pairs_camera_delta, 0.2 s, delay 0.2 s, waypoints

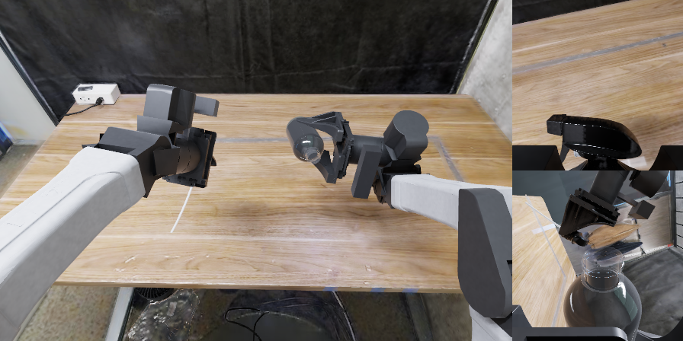R 91 -75 625, -99 -12 7, 7 -86 -51, 56. L -122 13 600, 9 -6 99, 98 19 -7, 28. Camera 635, -1 -69 -73

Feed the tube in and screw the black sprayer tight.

R: position x=+0 y=+90 z=+42 rotation rx=-39.5 ry=-1.2 rz=+1.6 grip=-41 | L: position x=+90 y=-60 z=-66 rotation rx=+23.9 ry=+1.0 rz=-3.3 grip=-28
